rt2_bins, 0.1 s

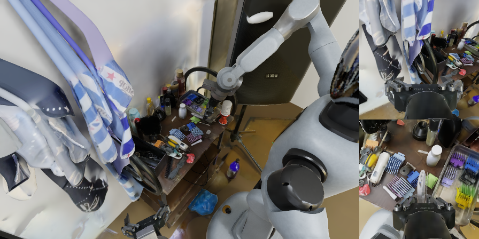R 464 -69 83, 24 12 -96, 47 -88 1, 23. L 295 467 223, 74 -30 -60, -35 -93 3, 102. Camera 61 533 917, 45 -46 -77, -72 -69 0

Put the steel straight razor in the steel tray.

0 130 125 128 129 127 125 238 128 128 128 128 128 128 0
